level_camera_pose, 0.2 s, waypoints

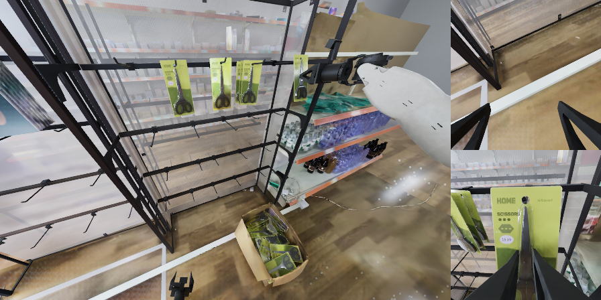R 344 58 641, -44 14 89, 90 4 44, 19. L -278 1110 196, -13 37 92, 96 28 2, 89. Base. Head -9 35. Camera 1257, -1 58 81, 100 1 0
R586514410456514589590504544019 L430778299487537592596528502089 B500500500 E500500

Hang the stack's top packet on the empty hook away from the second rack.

R584517412456515589590503544000 L430777299487537592596528502089
